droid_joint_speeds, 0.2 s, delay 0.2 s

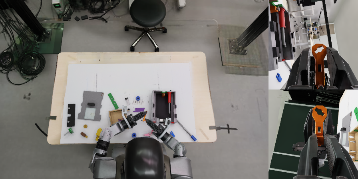R joints 12 -3 -8 -7 70 54 37, 210 -36 153, 66 74 11, 14 2 -99, 10. L joints -8 19 -14 0 -89 44 -18, 250 -25 159, 48 -88 2, -13 -5 99, 21. Camera 65 38 1115, 31 -1 -95, -1 -100 1

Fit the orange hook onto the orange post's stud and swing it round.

[0.01, 0.00, 0.00, -0.02, 0.00, 0.00, -0.04, 1.00, 0.00, 0.00, 0.00, -0.02, -0.01, 0.00, 0.02, 0.57]
